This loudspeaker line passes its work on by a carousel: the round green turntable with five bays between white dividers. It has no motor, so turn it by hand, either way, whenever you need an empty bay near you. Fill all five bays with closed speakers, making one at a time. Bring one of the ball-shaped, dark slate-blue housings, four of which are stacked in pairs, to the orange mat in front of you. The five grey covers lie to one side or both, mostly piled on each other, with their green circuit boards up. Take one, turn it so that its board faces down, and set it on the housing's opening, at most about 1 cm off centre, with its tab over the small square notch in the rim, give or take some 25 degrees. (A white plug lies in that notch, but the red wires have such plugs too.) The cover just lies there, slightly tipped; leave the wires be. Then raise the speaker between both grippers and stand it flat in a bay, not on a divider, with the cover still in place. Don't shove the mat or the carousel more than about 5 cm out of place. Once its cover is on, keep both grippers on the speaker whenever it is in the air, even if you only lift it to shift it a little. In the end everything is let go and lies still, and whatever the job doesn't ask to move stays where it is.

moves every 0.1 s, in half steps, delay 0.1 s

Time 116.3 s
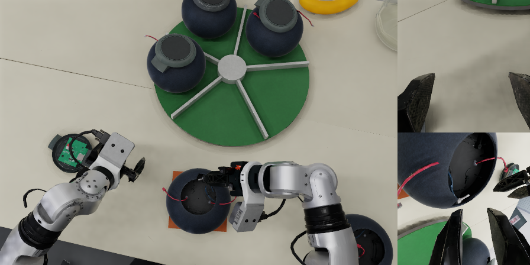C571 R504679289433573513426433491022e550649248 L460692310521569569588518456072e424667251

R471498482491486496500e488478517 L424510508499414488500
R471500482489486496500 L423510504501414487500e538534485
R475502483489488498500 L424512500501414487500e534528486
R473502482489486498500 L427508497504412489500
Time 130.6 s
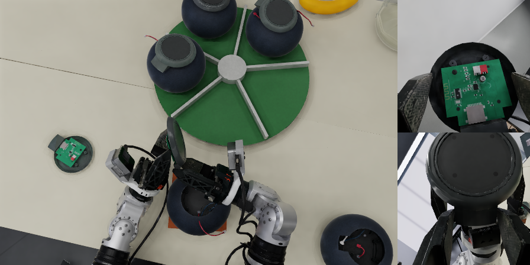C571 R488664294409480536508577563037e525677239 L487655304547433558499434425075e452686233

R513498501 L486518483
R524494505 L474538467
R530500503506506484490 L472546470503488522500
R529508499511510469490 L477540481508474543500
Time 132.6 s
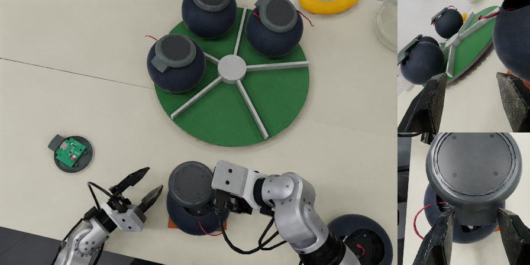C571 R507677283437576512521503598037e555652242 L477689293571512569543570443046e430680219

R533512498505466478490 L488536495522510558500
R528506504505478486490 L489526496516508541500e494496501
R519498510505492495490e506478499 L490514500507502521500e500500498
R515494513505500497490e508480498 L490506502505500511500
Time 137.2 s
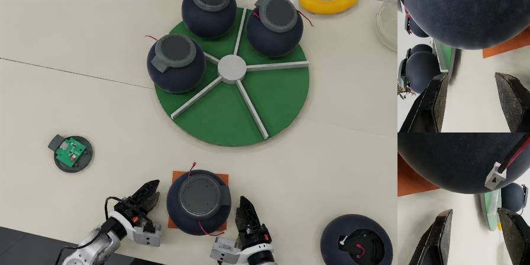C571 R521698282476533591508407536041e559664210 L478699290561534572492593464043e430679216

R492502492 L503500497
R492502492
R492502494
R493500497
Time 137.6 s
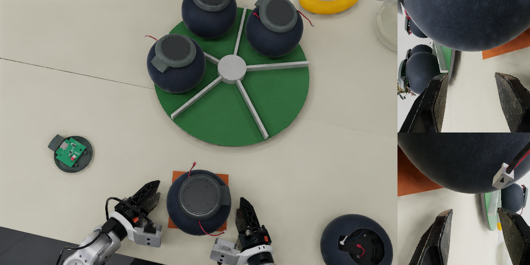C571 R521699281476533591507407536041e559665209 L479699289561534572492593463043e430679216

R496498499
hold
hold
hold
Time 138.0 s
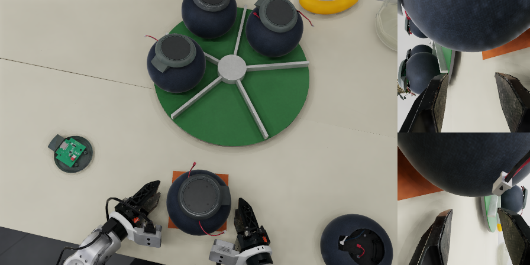C571 R520699281475533591508407536041e559665209 L479699289561534572492593463043e430679216

hold
R488502503 L514500497
R478502503 L530502495
R468504505 L539502493
R469502507 L539502493
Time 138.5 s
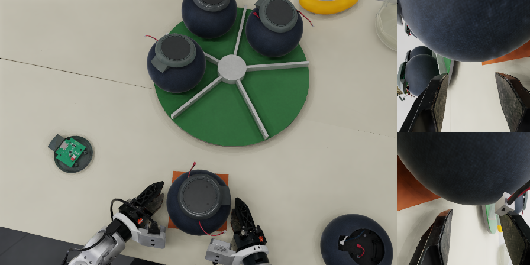C571 R518699281475533591508407536041e557667210 L482699289561533572493593463043e432680216

R467504508 L541502490
R464504504 L541502492
R467504500 L537500489
R470502497499492504500 L533502484500510498500
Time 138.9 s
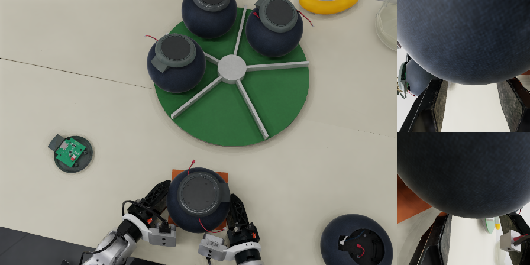C571 R517699283481532593507406534041e555670212 L484699290556533576494593464043e436682215

R468488495497490507500 L532488480500514498500
R470476495497490507500 L532476480500514498500
R470452495497490507500 L530454480500514498500
R466430496502488508500 L531432484501514496500
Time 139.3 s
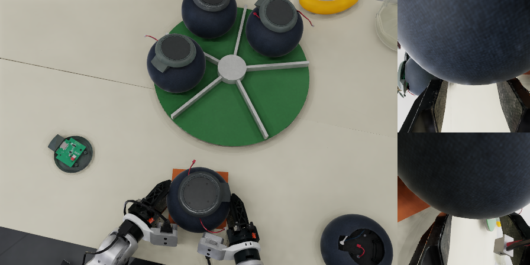C571 R517699283483536592506407537041e555670213 L485698289555536575492592462043e437682215

R465422500506488509500 L528424489504512493500
R467428500508488508500 L528428489506512490500
R467450500508488508500 L528450489504512491500
R467466500508488508500 L528466489504510491500
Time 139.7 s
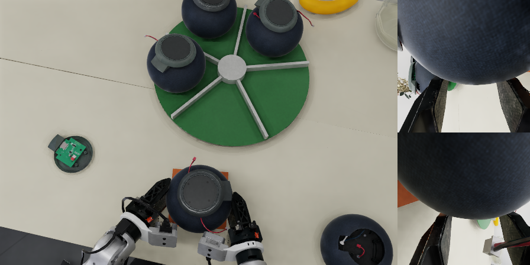C571 R517690282483537591506408538041e557668214 L485690289556537574490592461043e437682216

R465478500506488509500 L528478489504510493500
R465480500506488507500 L528480489506510492500
R465480500506488507500 L528480489506512492500
R465480500506486509500 L528480489506512492500
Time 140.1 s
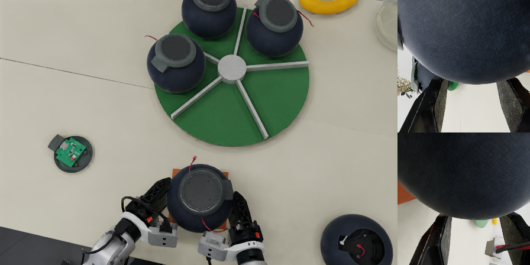C571 R517689282484537592506408538041e557668214 L485689289556538574491591461043e437683216

R465480500506486509500 L527480492506512492500
R465480500506486509500 L527480492506512492500
R465482498506488509500 L528482489506512492500
R465482498506488509500 L528482489506512492500
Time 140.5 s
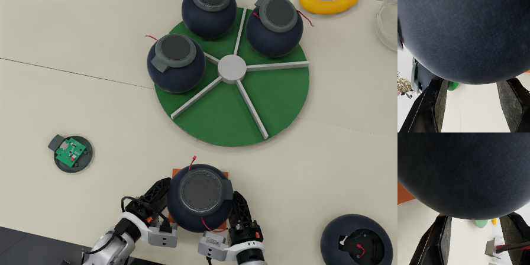C571 R517689283484537592506408538041e557667214 L485689289556537574491591461043e437683217

R469480516506486509500 L532480507506512492500
R472478531508486508500 L536478522506512492500
R480478562506486509500 L543480551504510493500
R484482582506486509500 L548482571502510491500
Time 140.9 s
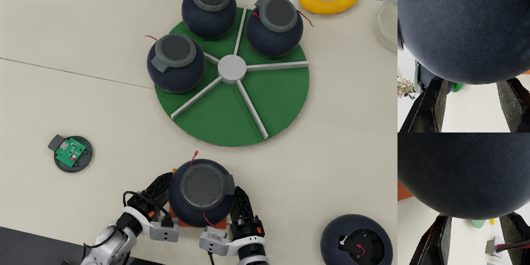C571 R518688286484536592506407537041e557667217 L486688293556536574491592462043e438684221

R490482603504486509500 L554484590503510493500
R491486609502486510500 L554486598503512493500
R492486615500486510500 L555486602503510493500
R494484614502486510500 L556486604503512493500
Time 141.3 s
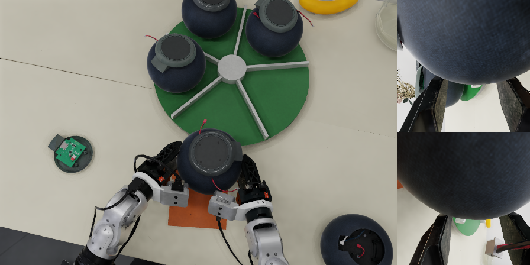C571 R523687304484535593505407536041e556665226 L491687310556536574491592462043e443684238

R494484614502488510500 L556484604503510493500
R495482616502488510500 L558482605503510493500
R492482603502488510500 L554482590504510491500
R488482587502488510500 L551482576504510491500
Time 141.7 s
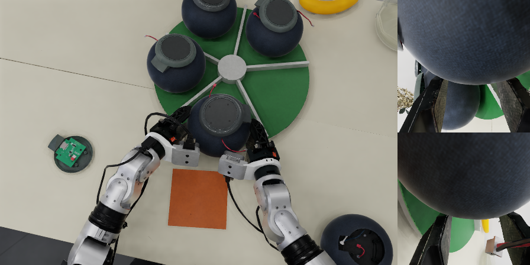C571 R528687323484536592505407537041e551663238 L496687330556537574490592462043e449677255

R477498551505488511500 L540496540504510493500
R472510527505488511500 L532508515504510493500
R468516512506490509500 L533514498506510492500
R470516511506492509500 L534512496506512492500
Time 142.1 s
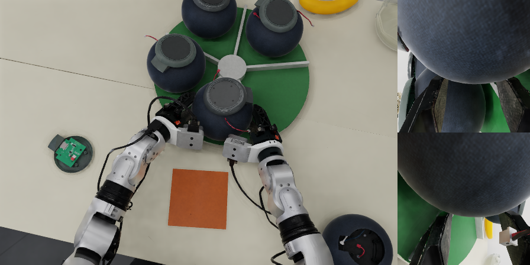C571 R530691331482536591506408538041e545662245 L498692337557537574491592461043e453671262

R469504509506492507500 L532502496507510494500
R468500505501490506500 L531496493503510497500
R487492499499490504500 L509492496500510500500
R508490498499490504500 L490488502500510500500
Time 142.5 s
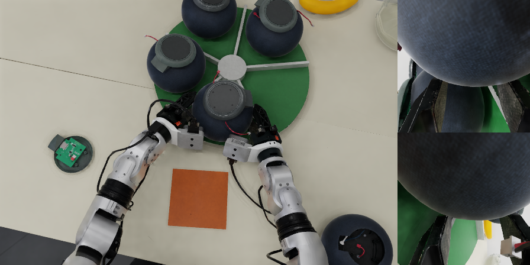C571 R530693332482532593508406534041e544662246 L498693338558532575494593465043e453670263

R518478479499490504500 L473476492500510500500
R530468464 L459464481500506498500
R530450454 L453442474505502495500
R518436457505500505500 L459428473507500494500
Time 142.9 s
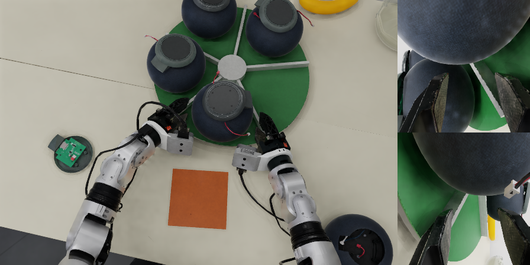C571 R534693326477536590506408538041e549662242 L493694334561537571490592461043e448672261

R507448476505502505500 L476438485507500494500
R501462496505502505500e507502488 L490452500507500496500
R498476509503502505500e496506501 L498470509505500497500
R505480511505502503500 L498480509
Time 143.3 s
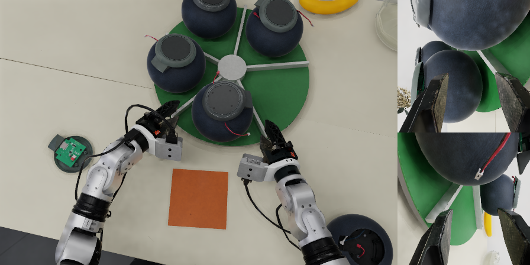C571 R535688320476535590507408538041e555661235 L489688331562535571491592463043e443675257

R507480511 L498480509
R504482509 L498480509
R508486508 L499484506
R505490505 L499490504
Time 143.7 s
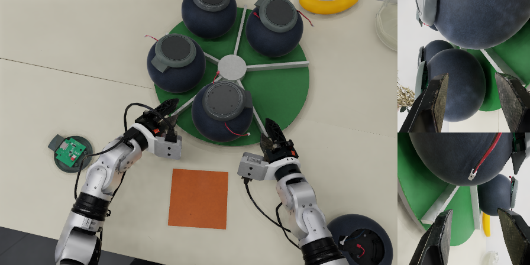C571 R535686321476534591507407536041e555661235 L489686331562534571491593464043e443675257

R503494503 L500494502
L500498502
hold
hold
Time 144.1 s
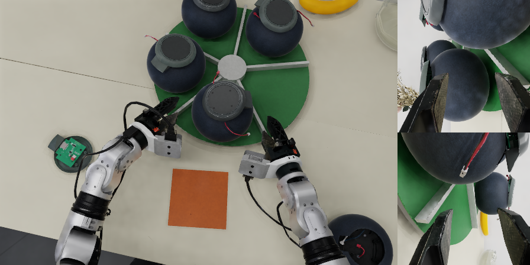C571 R535685322476533591508407536041e555661236 L489685332562533571492593464043e443675257

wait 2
R504506501500500498500 L483504490502496483500
R509512504501500496500 L466506477507494468500
R516518506502502491488 L443502460505488441500
R520524508503502487488 L431490453505486425500
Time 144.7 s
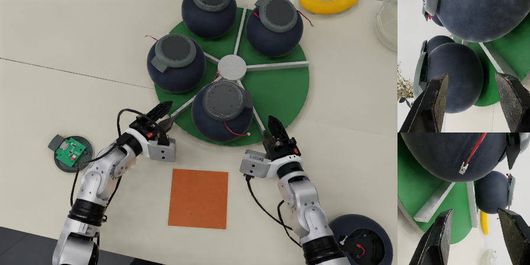C571 R536686322477533592508407535039e554661236 L485687329563525574504593465043e441677253

R523526509502504483481 L425482452498484414500
R521526511500506484487 L427478452495486411500
R521526509496508484483 L427480454485488409500
R521526509495510487489 L425484454481490410500
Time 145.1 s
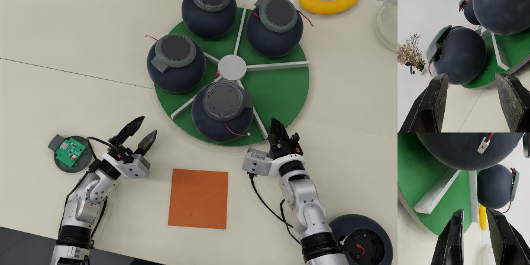C571 R539689324482533593502406534016e553661238 L472686321560498580550579464043e438682241

R521524509493510487486 L429484459477494411500
R519524510493512489492 L431490461475496413500
R518524508491512490500 L434492464471498414500
R518524506490512492500 L437496468471500414500
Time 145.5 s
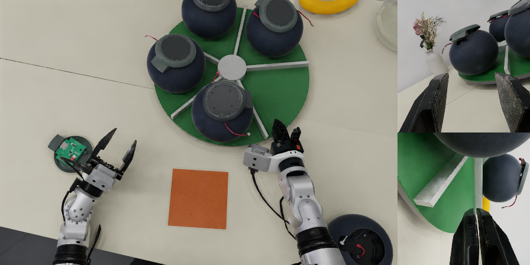C571 R542692326489537592500407537000e551662240 L460684314551480584583538459043e438683234

R516528506490510494500 L453496476478502433500
R512532507493506496500 L467498483482502451500
R506544509495504497500 L485502489490502476500
R505552511 L496504493493502489500
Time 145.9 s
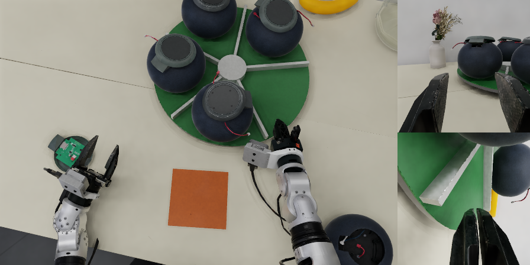C571 R544696328495541591502409541000e548662243 L452682311541473587590500457043e438684229

R503540505 L501508494
R508524498496498493500 L503508495
R502510491498498492500 L499512494493498497500
R493506489499496494500 L495514495488496495500
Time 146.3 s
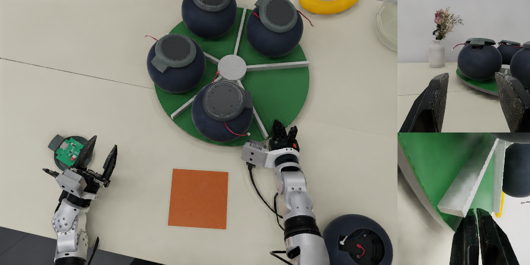C571 R544701329496541591503409541000e544663246 L451682311541473587590496457043e438684228

R479504480499496494500 L488518501479492489500
R465506473499494494500 L482522504472488484500
R443504468499490494500 L471530507458478477500
R422502467499486496500 L465534508451470475500
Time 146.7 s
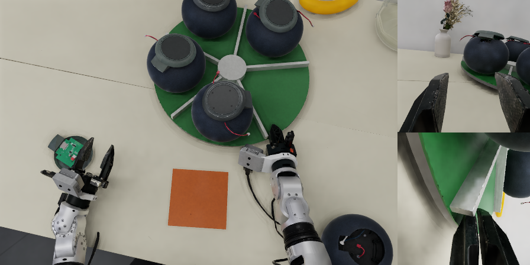C571 R542702326497541591501409541000e546665242 L448685312533482593592485464043e438684226

R392502468500478498500 L459538510442458473513
R370500471500474500500 L455540509438448474513
R368500480500472500500 L456542504436440480518
R367500486502472500500 L455542500435438487511
